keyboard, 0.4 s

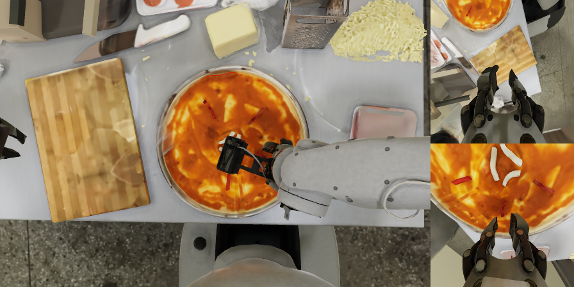R 33 784 -38, -21 98 6, 31 1 95, 26. L -398 551 -4, 41 90 -15, -34 0 -94, 20. Camera 833, -11 99 -1, 99 11 0

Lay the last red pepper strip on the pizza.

R> d53 r18 s9 k1 j2
